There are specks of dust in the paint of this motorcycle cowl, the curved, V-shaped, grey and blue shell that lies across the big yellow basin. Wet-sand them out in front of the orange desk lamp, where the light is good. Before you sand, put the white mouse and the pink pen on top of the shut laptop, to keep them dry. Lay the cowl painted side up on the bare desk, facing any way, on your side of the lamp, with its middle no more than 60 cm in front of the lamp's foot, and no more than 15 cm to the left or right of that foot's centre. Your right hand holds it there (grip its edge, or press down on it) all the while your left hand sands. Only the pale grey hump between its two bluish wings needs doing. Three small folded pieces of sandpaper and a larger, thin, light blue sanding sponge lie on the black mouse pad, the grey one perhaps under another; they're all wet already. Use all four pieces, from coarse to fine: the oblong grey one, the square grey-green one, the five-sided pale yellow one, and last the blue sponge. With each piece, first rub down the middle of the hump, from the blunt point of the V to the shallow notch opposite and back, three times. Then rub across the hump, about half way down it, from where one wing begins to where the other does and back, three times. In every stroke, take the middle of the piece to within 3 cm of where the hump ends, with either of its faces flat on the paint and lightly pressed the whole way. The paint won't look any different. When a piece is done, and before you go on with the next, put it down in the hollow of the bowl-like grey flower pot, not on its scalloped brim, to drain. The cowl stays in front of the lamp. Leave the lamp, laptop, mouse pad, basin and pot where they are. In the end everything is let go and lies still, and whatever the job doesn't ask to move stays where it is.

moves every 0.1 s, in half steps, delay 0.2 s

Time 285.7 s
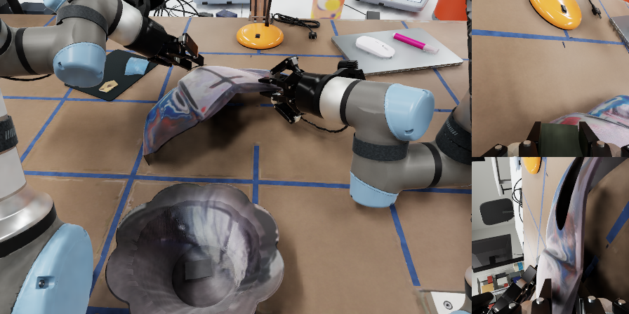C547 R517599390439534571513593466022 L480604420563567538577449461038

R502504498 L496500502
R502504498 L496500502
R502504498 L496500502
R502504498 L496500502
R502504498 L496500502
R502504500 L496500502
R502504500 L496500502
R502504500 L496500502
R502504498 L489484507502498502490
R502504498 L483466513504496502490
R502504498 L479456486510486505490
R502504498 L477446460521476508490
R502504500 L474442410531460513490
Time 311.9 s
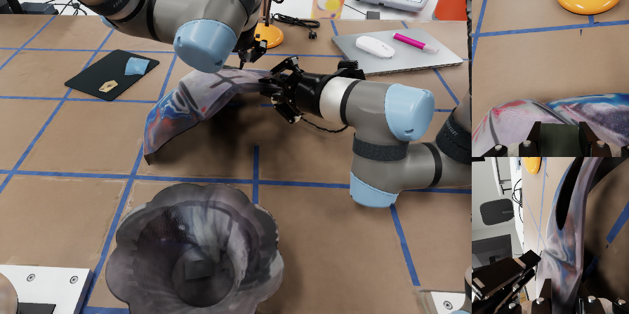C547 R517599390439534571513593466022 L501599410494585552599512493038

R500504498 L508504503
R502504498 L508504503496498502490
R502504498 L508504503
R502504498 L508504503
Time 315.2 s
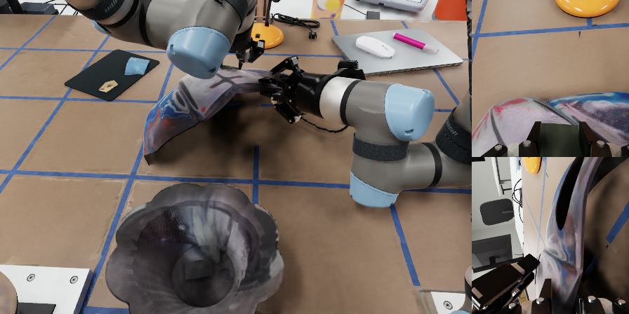C547 R517599390439534571513593466022 L501598409497584555599508492038

R500504498 L477494484509502487490
R502504498 L481496488507502489490
R502504498 L479494486509502489490
R502504498 L479494486509502487490
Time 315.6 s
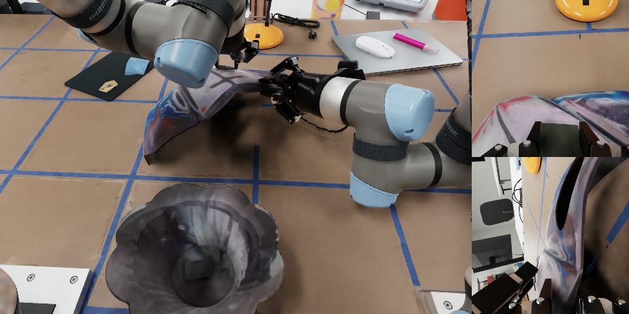C547 R517599390439534571513593466022 L498597407502582558600504491038

R500504498 L477494484509502487490
R502504500 L477494484511502485490
R500504498 L477496484511502485490
R500504498 L479494486511502485490
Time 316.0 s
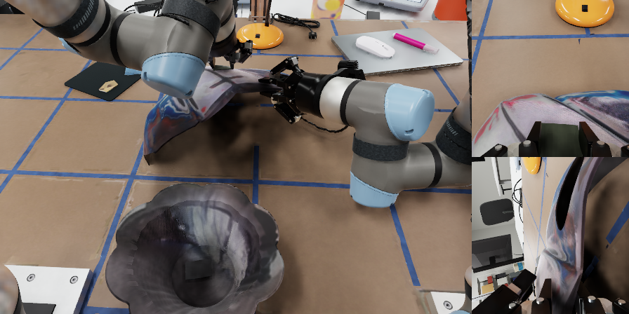C547 R517599390439534571513593466022 L496596406507579561600499491038

R502504498 L479496486511502485490
R502504498 L481496486511502485490
R502504498 L481498488511502485490
R500504498 L481498488511502485490
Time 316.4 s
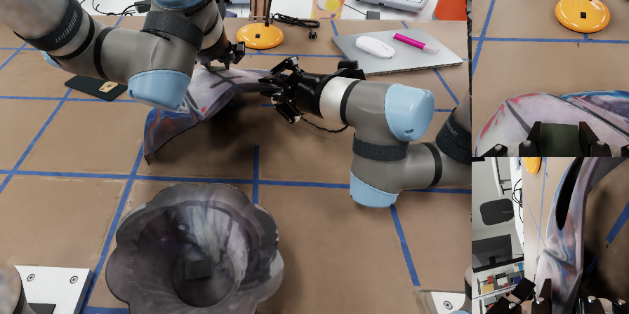C547 R517599390439534571513593466022 L494595404512575565599493489038

R500504498 L481498488511504485490
R500504498 L481500488511504485490
R500504498 L481502488511504485490
R502504500 L481502488511502485490
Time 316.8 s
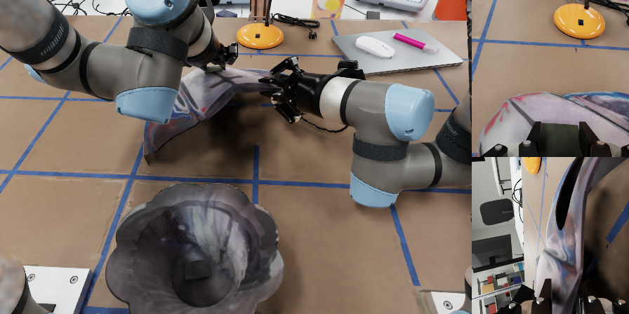C547 R517599390439534571513593466022 L492595403518571568598487488038

R502504498 L481504488509502485490
R502504498 L481504488509502487490
R502504498 L479504486509502487490
R502504498 L479504486509502487490
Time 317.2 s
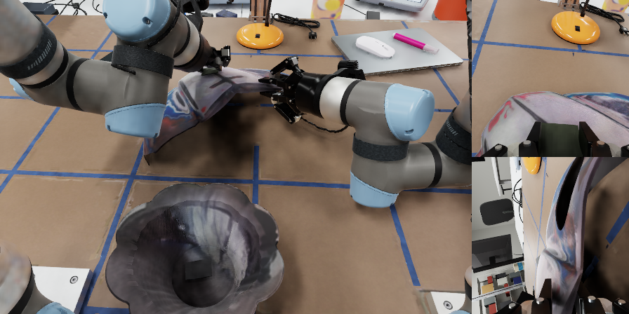C547 R517599390439534571513593466022 L490595401523567571597481486038

R500504498 L477506484509502487490
R500504498 L475506484509502487490
R500504498 L472506482507502489490
R500504498 L472508480505502490490
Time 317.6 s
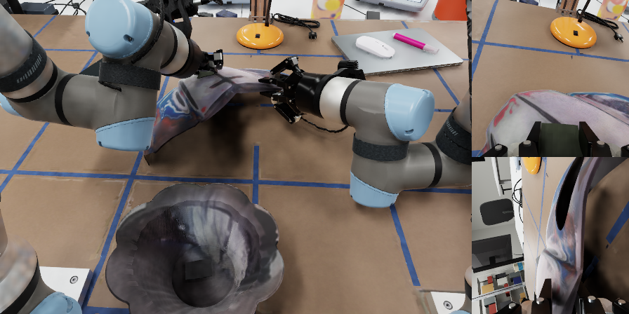C547 R517599390439534571513593466022 L488595400527563573596477484038

R502504498 L477506484503500494490
R502504498 L477508484503500494490
R502504498 L477508486
R500504498 L477508486502500496490
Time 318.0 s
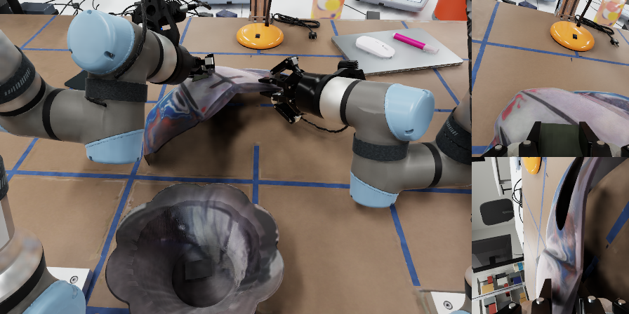C547 R517599390439534571513593466022 L485595398531559575595473483038

R502504500 L479508486
R500504500 L479508486500500496490
R500504498 L481508488
R502504498 L481508488500500496490
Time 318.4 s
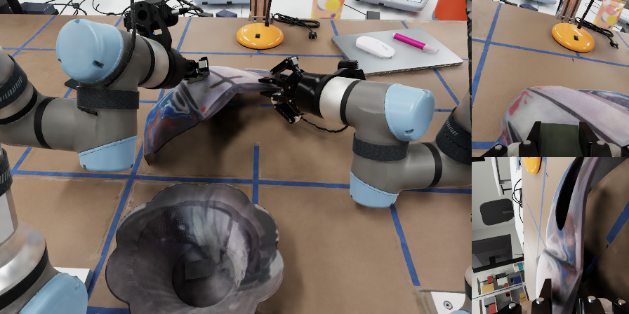C547 R517599390439534571513593466022 L483596396532557575594471482038

R502504498 L483508489
R502504498 L485508489
R500504498 L485508489
R500504498 L487508491
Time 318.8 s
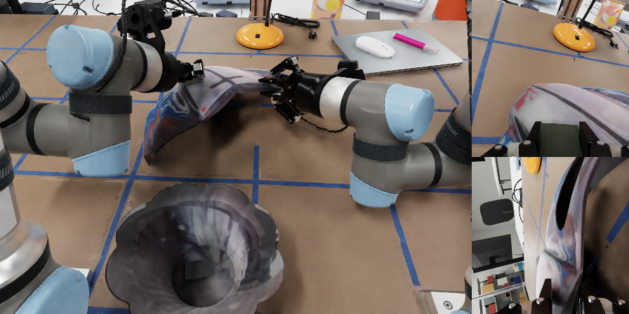C547 R517599390439534571513593466022 L481596395533557576594470482038

R500504498 L487506491
R500504498 L489506493500502498490
R502504498 L489506493
R502504498 L492506495
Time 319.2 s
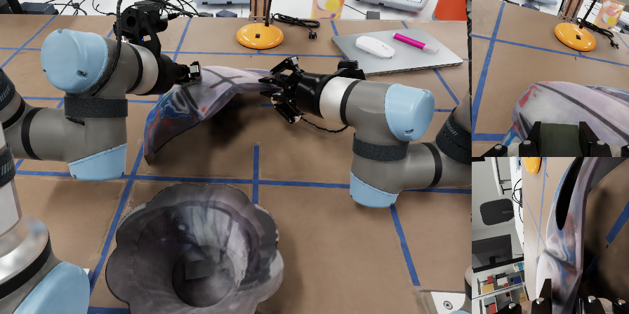C547 R517599390439534571513593466022 L479597394533556576593470482038

R502504498 L492506495
R500504498 L492506495
R502504500 L492506495
R502504500 L492506495
